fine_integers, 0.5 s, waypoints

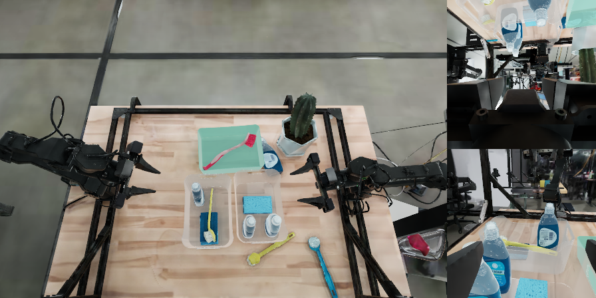R -34 -213 204, -16 99 -4, 99 16 1, 80. L -49 212 294, -12 -88 -47, 99 -15 3, 49. Camera -297 13 1043, 42 0 -91, 0 -100 0
-3439,-21335,20398,-11050,-13213,-10805,7970,-4916,21185,29374,16980,14385,-9941,4938

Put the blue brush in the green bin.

-9834,-21726,16399,-8804,-19294,-8554,7980,-4917,21184,29373,16981,14385,-9941,5016
